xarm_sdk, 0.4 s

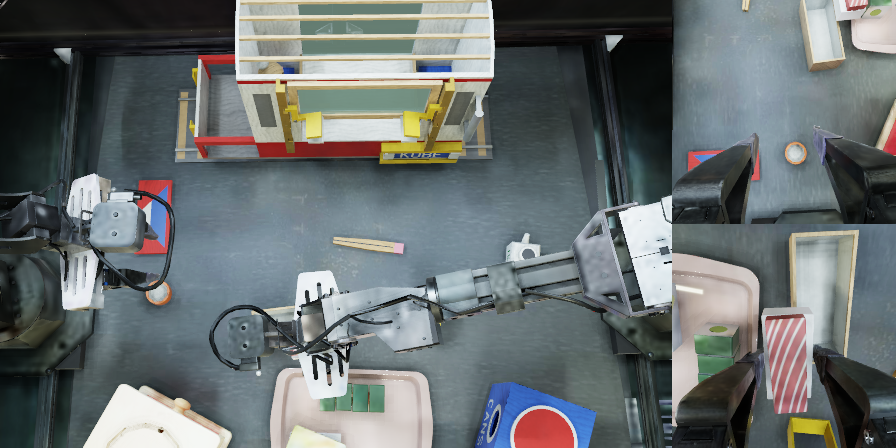R -70 43 85, -2 16 -99, 100 8 0, 36. L 34 247 180, 0 -57 -82, -100 -1 1, 43. Camera -147 20 976, 26 -1 -96, -2 -100 0
right.set_servo_cartesian([-69.6, 42.7, 85.4, -179.7, -9.5, 94.3])
right.set_gripper_position(507)
left.set_servo_cartesian([34.0, 247.5, 180.1, 179.3, -34.7, -89.2])
left.set_gripper_position(614)

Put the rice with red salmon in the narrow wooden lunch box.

right.set_servo_cartesian([-47.5, 57.4, 91.0, -179.7, -10.5, 94.4])
right.set_gripper_position(0)
left.set_servo_cartesian([33.9, 247.6, 180.0, 179.3, -34.7, -89.2])
left.set_gripper_position(617)
